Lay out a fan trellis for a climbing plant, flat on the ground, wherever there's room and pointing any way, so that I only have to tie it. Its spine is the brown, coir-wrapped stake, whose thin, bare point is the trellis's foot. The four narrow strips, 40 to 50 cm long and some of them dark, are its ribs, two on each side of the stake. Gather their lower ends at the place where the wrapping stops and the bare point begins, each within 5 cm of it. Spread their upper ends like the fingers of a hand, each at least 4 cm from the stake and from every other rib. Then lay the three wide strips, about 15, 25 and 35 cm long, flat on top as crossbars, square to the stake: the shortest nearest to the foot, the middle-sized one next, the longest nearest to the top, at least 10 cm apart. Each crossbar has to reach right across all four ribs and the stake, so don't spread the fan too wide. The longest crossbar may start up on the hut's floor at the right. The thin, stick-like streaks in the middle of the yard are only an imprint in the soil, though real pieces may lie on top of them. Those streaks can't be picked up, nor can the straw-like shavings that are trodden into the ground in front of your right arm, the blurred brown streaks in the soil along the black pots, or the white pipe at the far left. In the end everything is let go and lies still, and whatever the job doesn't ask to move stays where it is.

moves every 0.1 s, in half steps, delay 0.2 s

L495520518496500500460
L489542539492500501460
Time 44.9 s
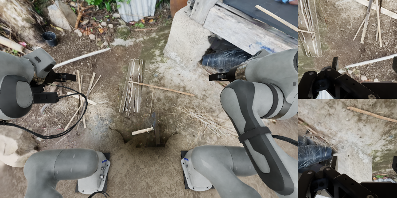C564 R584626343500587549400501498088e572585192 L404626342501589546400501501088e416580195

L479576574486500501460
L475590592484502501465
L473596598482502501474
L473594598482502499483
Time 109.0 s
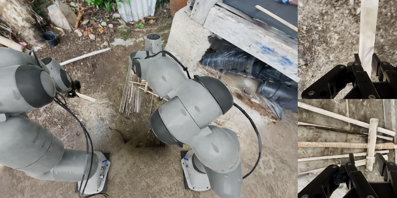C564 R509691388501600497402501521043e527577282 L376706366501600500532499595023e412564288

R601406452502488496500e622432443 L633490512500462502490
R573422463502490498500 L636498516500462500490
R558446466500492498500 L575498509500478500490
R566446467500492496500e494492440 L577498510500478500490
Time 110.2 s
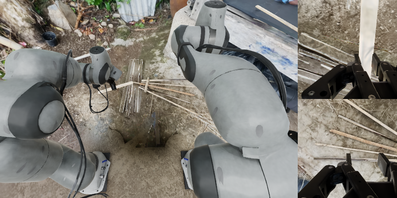C564 R561642366508600501400508497047e542562247 L444697373501600501461499592023e426561280

R599412457500486496500 L636502520498460500490
R599412455500488494500 L634502520498460500490
R599412457500488496500 L636500520500462500490
R603412458500488498500e525490492 L634502518500462500490
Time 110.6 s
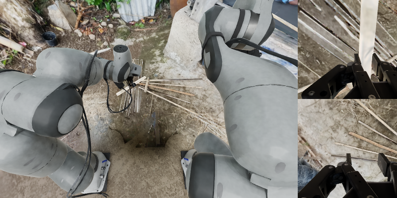C564 R582623356509600503401510488047e542563240 L473697376501600501436500577023e435564285

R603412456500488496500e532488496 L636502518500460500490
R599412459500488496500 L636502520500460500490
R597412461500488496500 L636508520500462500490e559550538
R601412460500488498500 L634514520498462500490e561560540
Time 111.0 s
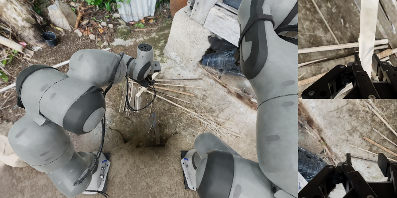C564 R603603347511599506403512479047e546562238 L501697379501600503417500555023e447571291

R608416474500488498500 L614542522498464500490
R615420486500488496500 L596566517500466502490
R622436517500488496500 L553572508500480500490
R623450539500488498500 L519556507
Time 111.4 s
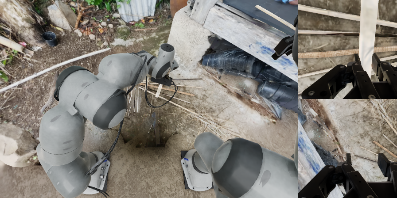C564 R624585340513599509406515470047e554559242 L527702383500600502405500530023e459582297

R622474571500488498500 L494520504
R617486586500488498500 L498504502
R607496598500488496500 L506498496
R606498599500488496500
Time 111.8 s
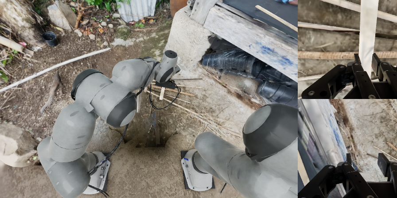C564 R652576352514598512410517461047e574557260 L531712384500600503403499525023e465590300

R606502601502488498500
R601504595502488498500
R562502558500494500500
R554522552502496496500
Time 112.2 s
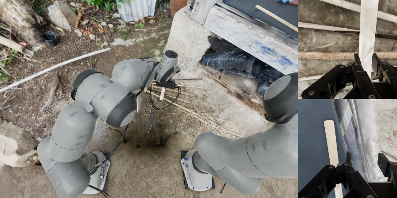C564 R671576370514598515414520453047e592561276 L531712384500600503403500525023e465590300

R565540561507492491500
R558564552502494496500
R530572522494498504500
R500528498494500504500
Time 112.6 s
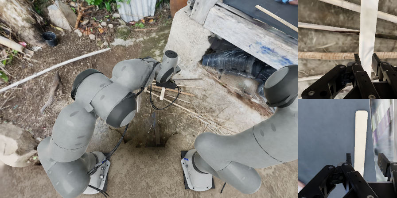C564 R683582383516597519417524449047e604570288 L531712383500600502403500525023e465590300

R498502496
hold
R504508502
R504508502
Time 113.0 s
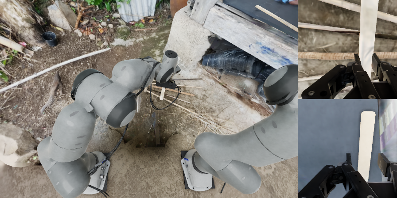C564 R685587384514598516417521448047e606572290 L531712383500600502403500525023e465590300

R504506502
R504504502
hold
hold
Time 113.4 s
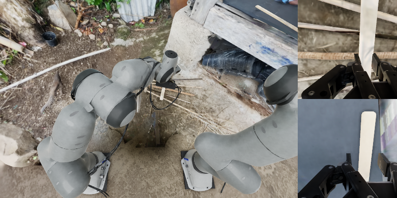C564 R685588384514598516417520448047e606572290 L531712383500600502403500525023e465590300

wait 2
L500512500
L500526502
L502530502
L504526504
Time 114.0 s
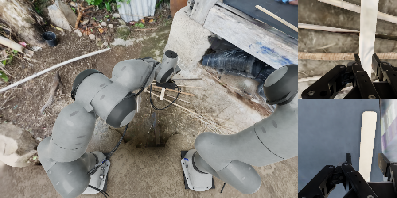C564 R685588384514598516417520449047e607572290 L531713383500600502403500525023e465590300

L504512502
L502510502
L500506502500500500516
L500504502500500500516
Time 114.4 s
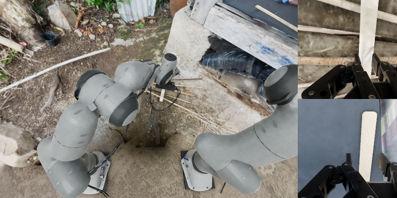C564 R685588384514598516417520449047e607572290 L531717383501600502403500525023e466592301

L502500502500500500516
L502500502500500500509
L502486502
L500472502
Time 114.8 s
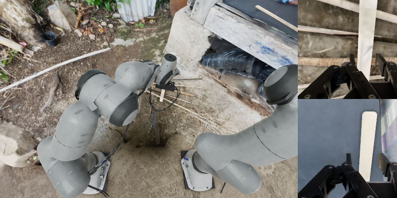C564 R685588384514598516417520449047e607572290 L531718383501600502403500525039e466592301

L498450500
L498440498
L496444498
L496452498
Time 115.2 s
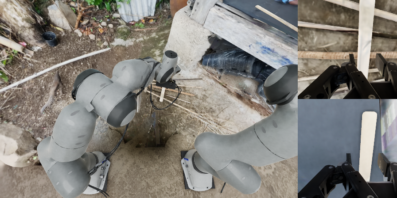C564 R685588384514598516417520449047e607572290 L532711384501600502403501525040e464590300

L496476500
L498494498
L498506498
L500504500
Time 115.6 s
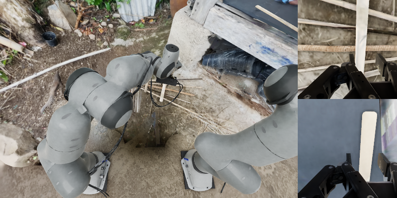C564 R685588384514598516417520449047e607572290 L531702384501600502403501525040e462586298

hold
hold
R498512498496500502495
R498522496492500507495
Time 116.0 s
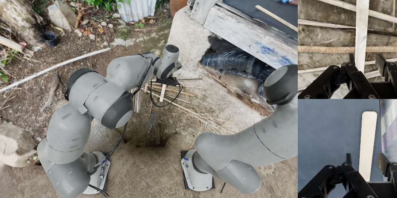C564 R685588384514598516417520449047e607573290 L531703383501600502403500525040e462586298

R500526496492500507500
R502520498494500504500
R498508498
hold
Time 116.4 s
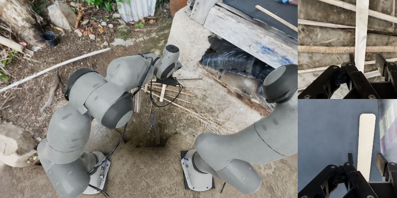C564 R685593383510599511416515448042e609575293 L531703383501600502403500525040e462586298

hold
hold
hold
R500506500
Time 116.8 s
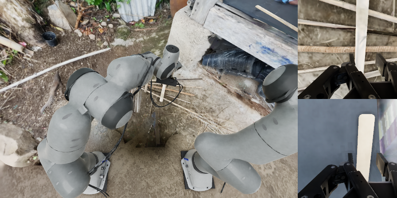C564 R685593383510599511416514448042e609575293 L531703383501600502403500525040e462586298

R500512500498500502500
R500516500
R500508500
R500506500500498502500
R498506498
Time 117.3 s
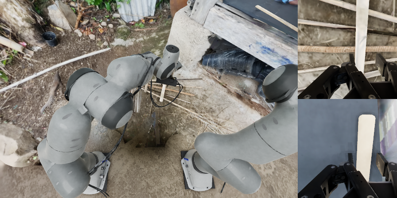C564 R685596383509599510416513448042e609575293 L531703383501600502403500525040e462586298

R500508498498500502500
R500508500
R500506500
R500506500e500502502
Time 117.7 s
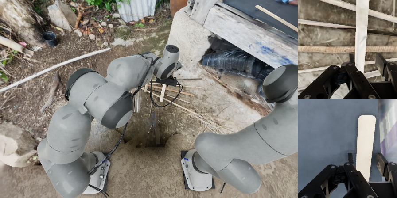C564 R685597383508599509416512447042e609575293 L531703383501600502403500525040e462586298

R500506500498500502500e502504504
R498506500e507508508
R498506502
R500506500
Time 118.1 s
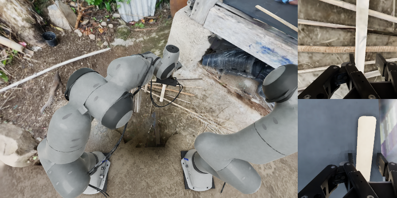C564 R685598383507599508416510447042e609576293 L531703383501600502403500525040e462586298

R500508500
R500500500
hold
hold
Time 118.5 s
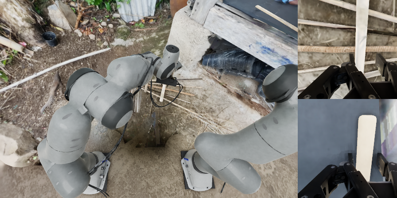C564 R685598383507599508416511447042e610576293 L531703383501600502403500525040e462586298

hold
hold
R500498500
R500498500500500498460
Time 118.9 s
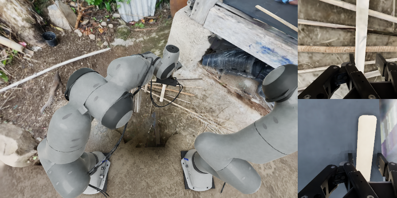C564 R685598383507599508416510447042e610576294 L531703383501600502403500525040e462586298

R500498500500500500460
R500500500500500500461
R500498500500500500471
R500500500500500500476
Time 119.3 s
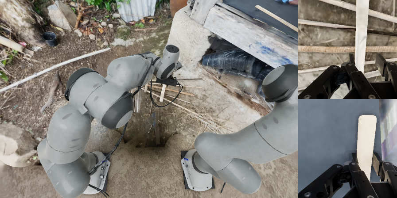C564 R685598383507599508416510447027e610576294 L531703383501600502403500525040e462586298

R500500500500500500476
R500500500500500500476
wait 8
R498488500504500498490
R498476498506500496490
R489462489506500496490
R483460481
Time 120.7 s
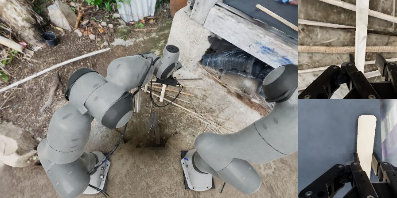C564 R685597383508599509416512447025e609576293 L531703383501600502403500525040e462586298

R478466480
R478472478
R487486487
R496496494e502502502
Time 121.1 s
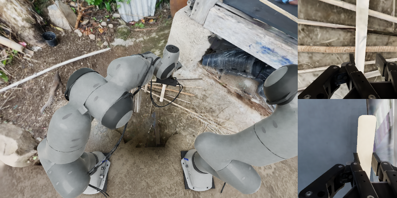C564 R682589380510599511416514447025e606572290 L531703383501600502403500525040e462586298

R500504500e507506508
R502502500
Re505506508
Re505506508
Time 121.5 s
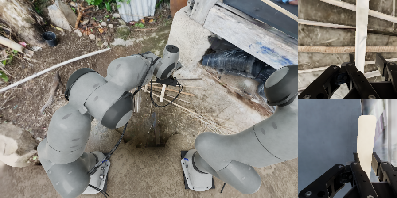C564 R680588379509599511416514447025e605571289 L531703383501600502403500525040e462586298

Re505506508
Re505506508
Re505506508
R471498482498504500490e470474472 L470494496
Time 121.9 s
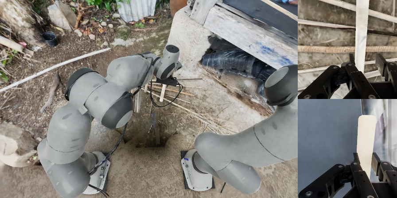C564 R680588379510599511416514447025e604570288 L531703383501600502403500525040e462585298

R443496464498508500490e440450442 L441486494
R403490437500512500490 L393480486
R386490424500514500490 L370478481
R380496417500516500490 L358484476
R382496422500516500490 L362484478
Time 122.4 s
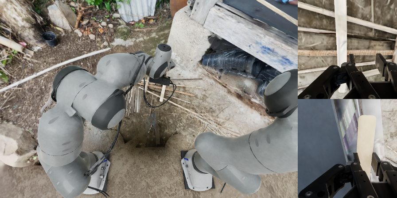C564 R667585370510599510413513453025e592562276 L516700382500600502403499524040e456579295

R384496424500514500490 L366486478
R384494424500514500490 L364484480500502500500
R380494423500516500490 L364484480
R380496423500516502490 L364482480
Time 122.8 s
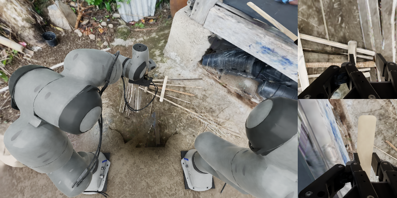C564 R642583353511599508408513463025e569556256 L487697379500600502403500524040e442568288

R379520433500514502490 L364484480
R380540445498514500490e432534415 L364484478
R391580468498516498490e440536422 L366484480
R405598487500516500490 L366484480
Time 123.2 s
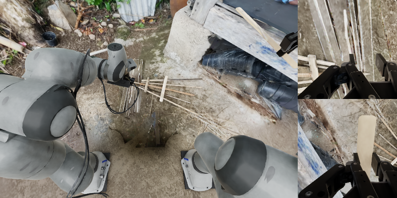C564 R613586337510599506404512474025e550561238 L455693375500600502403499525040e428561280

R426622507500516500490 L366484480500500500500
R437626519500516500490 L366486480
R442628524502516498490 L366484480
R442628524502514500490 L366484480
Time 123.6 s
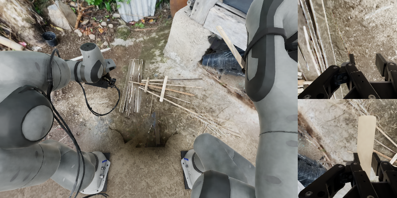C564 R597605336511599505402511484025e541567228 L429690372500600502403499524040e420558273

R441628522502514500490e493510486 L366484480498502500500
R442626524500516500490e502502496 L368484480
R442626526500516500490 L368484482
R442628528500516500490 L368482482
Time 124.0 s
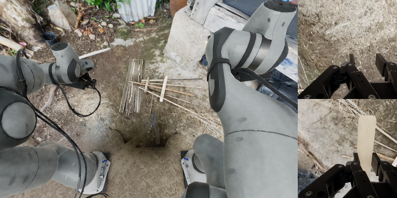C564 R585632340511599504401511495025e537570225 L401687368500600501403499524040e413557268

R442628528500514500490 L374484483
R442628526500514500490 L379486485
R442628526500516500490 L413492490
R446630526500516500490 L441496494
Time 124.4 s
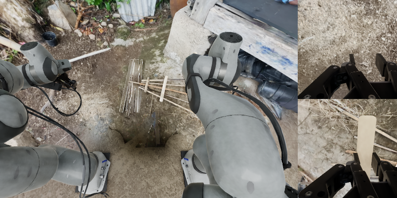C564 R573658345511599502401511506025e538568230 L373683364499600501403499525040e409558267

R452632524500514500490 L482498499
R458636523500514500490e551466621 L494502500
R473634516500514500490e570470639 L504502500
R483632513502512500490
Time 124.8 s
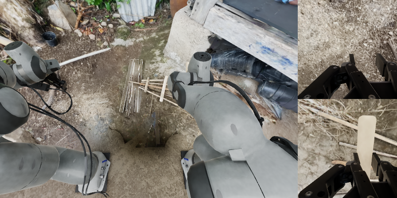C564 R560689349511599500402511519025e545562249 L362682363499600501403499525040e408558270

R495600510502508500490
R493574509e535510592
R491540509e497512546
R488526507e482510525
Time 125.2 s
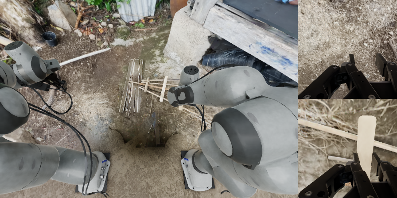C564 R560707350511599500404511525025e557559270 L362682363499600501403499525040e408558270

R490516503
R496502504
R496496502
R496498500
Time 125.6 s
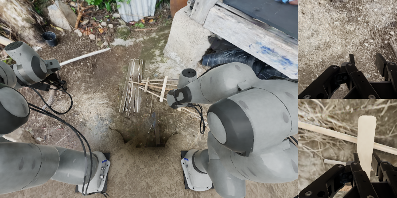C564 R559712351511599500404511526025e557560275 L362682363500600501403499525040e408558270

hold
hold
hold
hold
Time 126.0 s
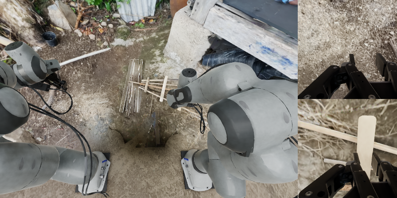C564 R559711351511599501404511525025e557560275 L362682363500600501403499525040e408558270

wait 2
R498512500
R498524498
R500526500
R500518502
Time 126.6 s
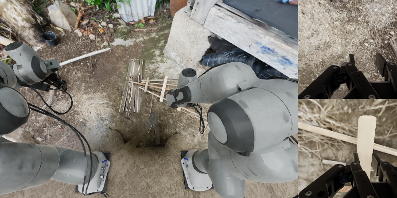C564 R558713351510599500404510525025e556560276 L362682363500600501403499525040e408558270

R498508502
R504508502
R504508502
R502508502
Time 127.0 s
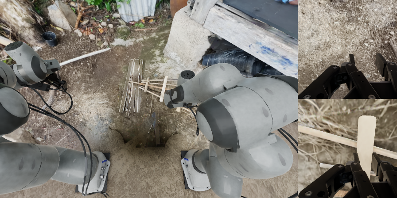C564 R558716351511599500404510525025e551562278 L362682363500600501403499525040e408558270

R502506502
R500506502
R500506502500498500516
R500504502500498500516
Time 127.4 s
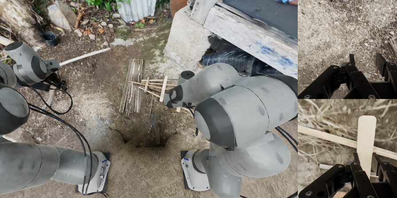C564 R558717351510599500404510525025e551563279 L362682363500600501403499525040e408558270

R500504502502498498516
R502504500502500498509
R502502498
R502502498
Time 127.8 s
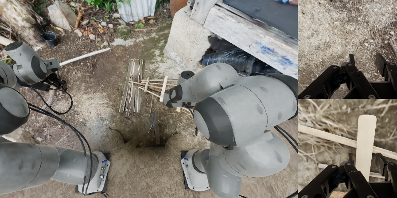C564 R558717351510599500404510524041e550563279 L362682363500600501403499525040e408558270

hold
hold
hold
hold
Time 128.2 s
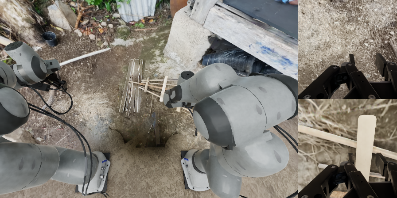C564 R558717351510599501404510525041e551563278 L362682363500600501403499525040e408558270

R504476498
R504450498
R521412488498500504500
R549392478496500506500
R582374476500500506500e422498339
R594346469505498510500e416506316
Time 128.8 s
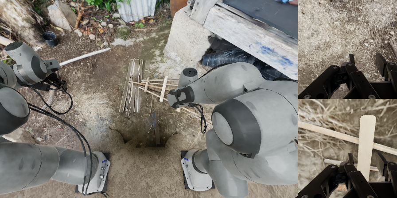C564 R560710350511599499404511525041e557560272 L362682363500600501403499525040e408558270

R612332464505498518500e440510314
R621330459508498522500e461514330
R621336453508496523500e471518354
R619354449506496522500e480518389
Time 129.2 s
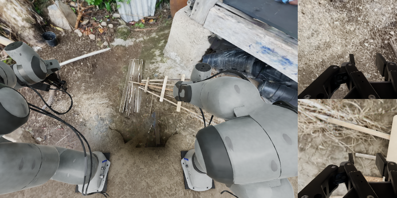C564 R577696346514599497404514526041e547560257 L362682363500600501403499525040e408558270

R617384449503496516500e489514437
R607416458499498508500
R590442471496500504500
R586438472
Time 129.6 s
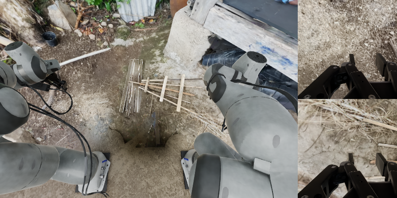C564 R601670337503600501403503525041e542563239 L362682363500600501403499525040e408558270

R566452477
R541470483498498502500
R516492493
R508498495
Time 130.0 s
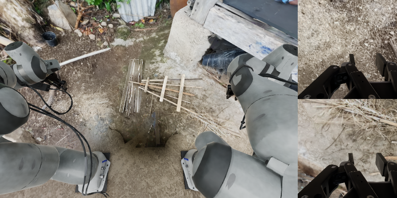C564 R616658332501600500403501524041e543563240 L362682363500600501403499525040e408558270

R502502500
hold
hold
R502502498
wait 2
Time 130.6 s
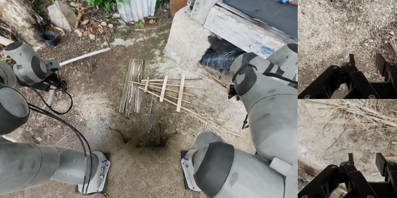C564 R617658331500600500403500524041e544562240 L362682363500600501403499525040e408558270

hold
hold
hold
hold
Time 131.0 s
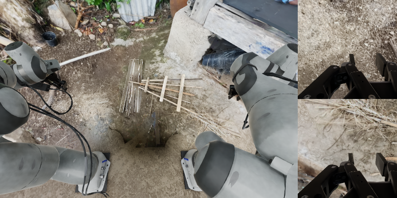C564 R617658331500600500403500524041e544562240 L362682363500600501403499525040e408558270

hold
hold
hold
hold
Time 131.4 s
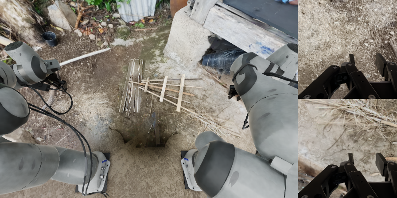C564 R617658331500600500403500524041e544562240 L362682363500600501403499525040e408558270

hold
hold
hold
